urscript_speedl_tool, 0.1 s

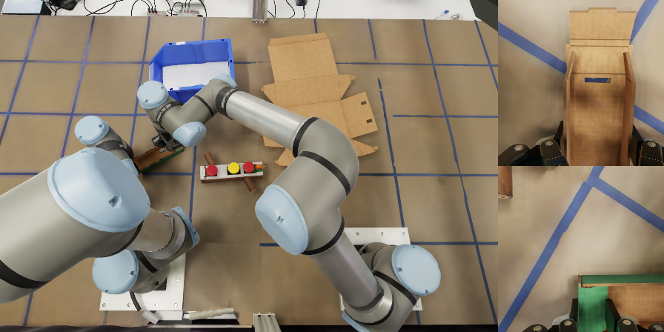R -251 928 388, -3 100 -2, -85 -4 -52, 27. L -393 947 304, 0 100 0, -53 0 85, 56. Camera 959, 1 95 31, 100 -1 0

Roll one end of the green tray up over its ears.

speedl(in_tool([-0.001, -0.005, 0.000, -0.03, -0.03, -0.01]), a=5) # right
rq_move(175) # right
speedl(in_tool([0.000, 0.000, 0.000, 0.00, 0.00, 0.00]), a=5) # left
rq_move(92) # left
